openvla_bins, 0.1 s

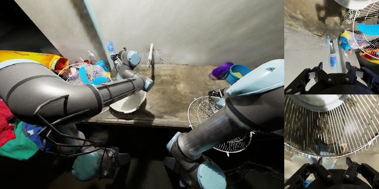R 609 19 814, 17 18 97, -93 -28 22, 88. L -189 -320 782, -48 -39 78, -85 44 -30, 87. Camera 772, -5 -51 -86

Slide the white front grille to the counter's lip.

128 129 128 128 128 128 255 128 128 128 128 128 128 254
